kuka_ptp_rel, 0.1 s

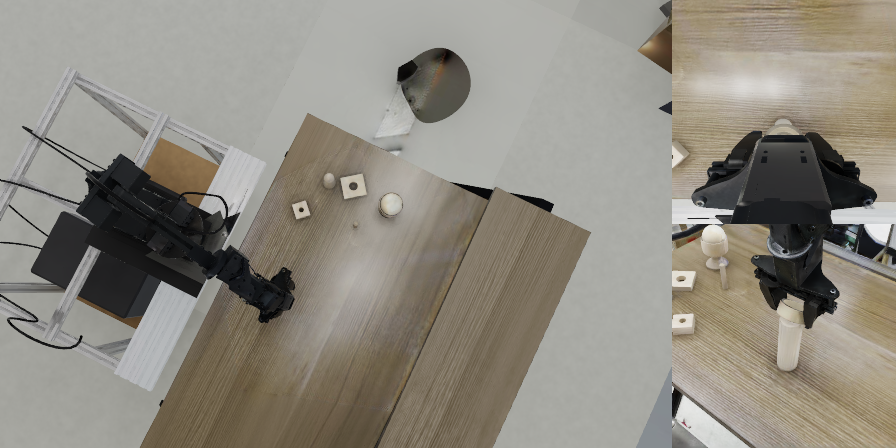R joints -11 -18 45 7 49 -15, 232 -30 105, 24 0 -97, 0 -100 0, 39. Camera 316 24 1374, -4 8 -100, 91 42 0

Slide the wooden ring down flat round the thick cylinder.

PTP_REL {A1 -0.98, A2 -2.38, A3 3.11, A4 2.60, A5 -4.21, A6 -3.03}
GRIP(0.0)
